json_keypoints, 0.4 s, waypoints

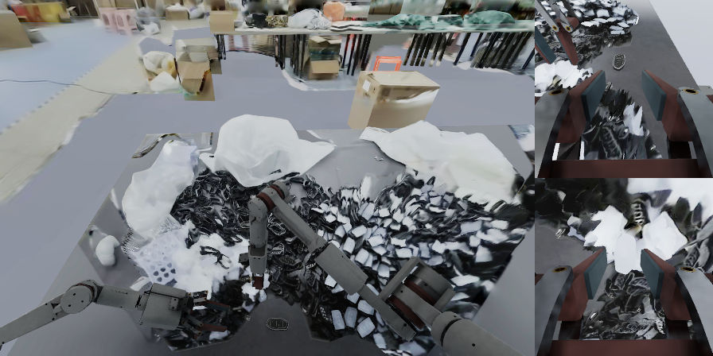R 492 21 55, 1 0 -100, 100 -6 1, 39. L 370 113 88, 2 -87 -49, -100 -2 1, 42. Base. Camera 113 0 785, 76 0 -65, 1 -100 1
{"right": {"points": [491.2, 21.4, 175.4, 462.6, 23.2, 55.2, 521.6, 19.8, 55.6]}, "left": {"points": [368.1, 217.8, 146.0, 339.0, 112.3, 87.8, 401.0, 113.7, 87.2]}, "base": [0.0, 0.0, 0.000]}

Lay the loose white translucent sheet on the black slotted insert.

{"right": {"points": [494.8, 19.0, 169.2, 464.7, 19.3, 49.2, 525.0, 16.9, 49.3]}, "left": {"points": [368.0, 217.7, 146.2, 338.1, 112.2, 87.9, 401.8, 113.7, 87.4]}}
